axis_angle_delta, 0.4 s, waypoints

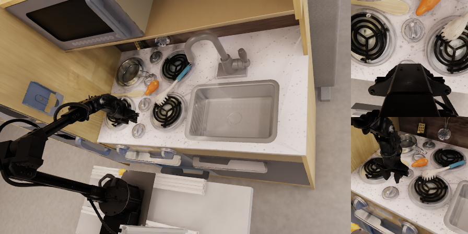R 241 45 127, 8 4 -100, 11 -99 -3, 29. Camera -8 -500 767, 32 48 -81, 17 -87 -46

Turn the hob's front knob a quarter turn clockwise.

position: -2.3 0.4 -3.8; rotation: -0.45 0.86 -0.23 6.1; gripper: 2.8
